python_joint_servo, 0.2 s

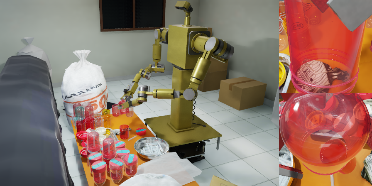R joints -92 84 -148 100 -21 -39 -120, 500 -33 259, 63 58 -53, 35 -81 -47, 69. L joints -114 -87 134 -68 -74 48 70, 501 -8 244, 10 -87 -48, -99 -11 0, 82. Camera 989 1675 997, -32 -88 -34, -94 34 0
right.servo_j([-1.612, 1.474, -2.591, 1.744, -0.370, -0.678, -2.101])
right.gripper.move(0.069)
left.servo_j([-1.987, -1.522, 2.339, -1.186, -1.297, 0.837, 1.221])
left.gripper.move(0.082)

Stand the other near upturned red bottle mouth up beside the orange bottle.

right.servo_j([-1.605, 1.506, -2.608, 1.744, -0.385, -0.715, -2.102])
right.gripper.move(0.063)
left.gripper.move(0.083)
